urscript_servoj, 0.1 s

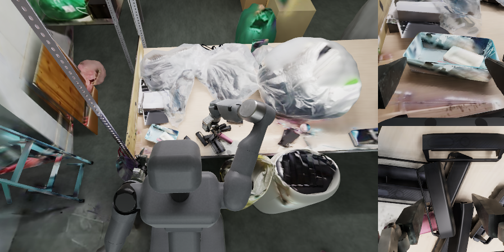R joints 58 68 -126 87 38 6 -43, 505 -188 84, 0 2 -100, 78 63 1, 59. L joints 113 -69 -34 -133 -16 3 -1, 362 219 135, 95 -16 -27, -16 -99 1, 88. Camera -177 -49 1339, 51 2 -86, 0 -100 -2
servoj([1.0161, 1.1900, -2.1910, 1.5241, 0.6698, 0.1039, -0.7590]) # right
rq_move(84) # right
servoj([1.9676, -1.2008, -0.5954, -2.3208, -0.2718, 0.0527, -0.0181]) # left
rq_move(0) # left

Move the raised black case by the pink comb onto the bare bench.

servoj([1.0177, 1.1719, -2.1948, 1.5234, 0.6172, 0.1397, -0.7658]) # right
rq_move(87) # right
